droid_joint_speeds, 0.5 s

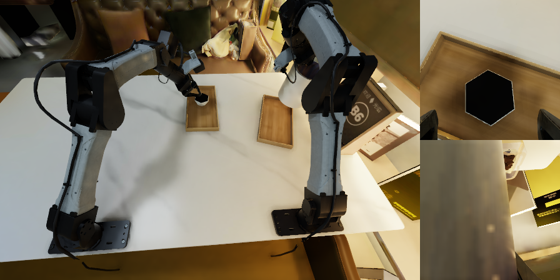R joints 1 138 149 -81 45 -103, 514 -420 213, 25 -70 -67, 97 18 17, 25. L joints -22 142 131 -48 30 40, 518 9 98, 22 -63 -75, -94 -34 0, 80. Camera -77 -2 559, 57 -6 -82, -7 -100 2

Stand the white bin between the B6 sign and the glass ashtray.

[-0.23, 0.04, -0.03, 0.20, -0.06, -0.24, 1.00, -0.06, 0.16, -0.16, 0.36, -0.07, -0.13, 0.18]
